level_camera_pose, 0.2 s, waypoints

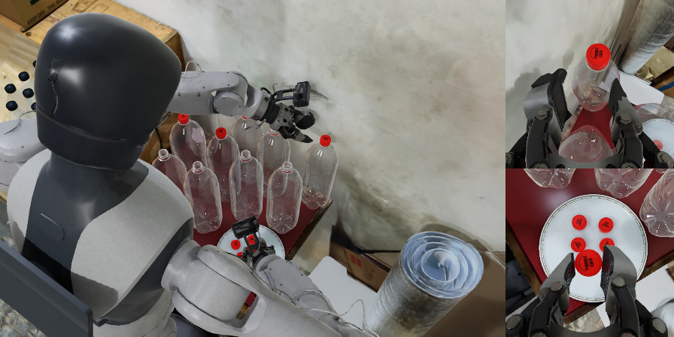R -4 1235 574, -29 69 67, 92 -1 40, 29. L 154 1024 824, 86 50 -12, -14 0 -99, 43. Camera 1356, 0 82 57, 100 0 0
R499809394471569567592499540029 L539756456586550488486500401043

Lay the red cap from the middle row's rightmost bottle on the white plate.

R496817391471569566592500540000 L539756455586550488486500401044
